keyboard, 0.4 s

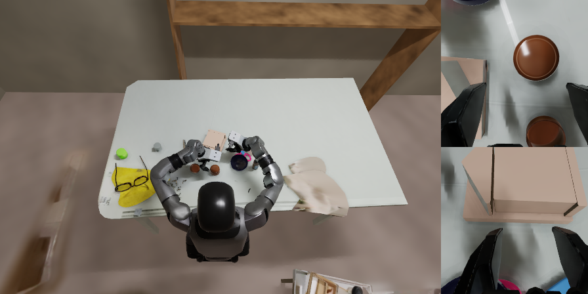R 63 980 593, -66 67 33, 33 -13 93, 44. L -29 984 493, 37 93 -2, -28 9 -96, 69. Camera 1042, 2 86 51, 100 -2 0

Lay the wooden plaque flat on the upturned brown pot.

R> x1 L> a27 r4 w41 i14 e2 l6 x15
